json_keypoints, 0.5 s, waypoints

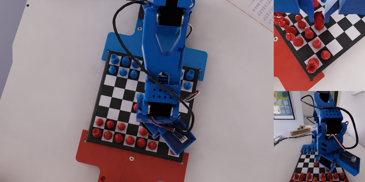R 227 22 33, 0 0 -100, -76 65 1, 12. Camera 329 11 701, -23 -5 -97, -20 98 0
{"arm": {"points": [227.1, 22.0, 153.1, 238.6, 12.3, 33.0, 214.6, 32.7, 33.2]}}

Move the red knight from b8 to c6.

{"arm": {"points": [226.8, 22.0, 149.0, 237.2, 13.5, 29.0, 216.1, 31.5, 29.1]}}
